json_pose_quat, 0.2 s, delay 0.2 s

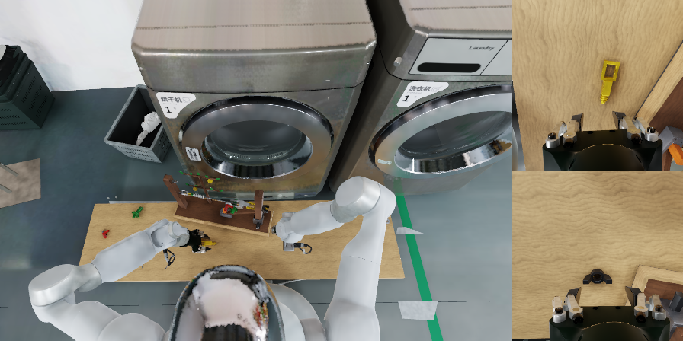R 436 -147 175, 27 1 -96, 1 100 1, 65. L 384 182 179, 10 -40 -91, 99 16 3, 43. Camera 41 -41 1491, 47 1 -88, -3 -100 -2
{"right": {"position": [0.436, -0.147, 0.175], "rotation": [0.137, 0.004, 0.990, 0.005], "gripper": 0.065}, "left": {"position": [0.384, 0.182, 0.179], "rotation": [0.171, 0.636, 0.742, -0.124], "gripper": 0.043}}

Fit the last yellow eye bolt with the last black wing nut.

{"right": {"position": [0.436, -0.147, 0.174], "rotation": [0.137, 0.003, 0.991, 0.004], "gripper": 0.066}, "left": {"position": [0.395, 0.217, 0.167], "rotation": [0.120, 0.681, 0.715, -0.103], "gripper": 0.042}}
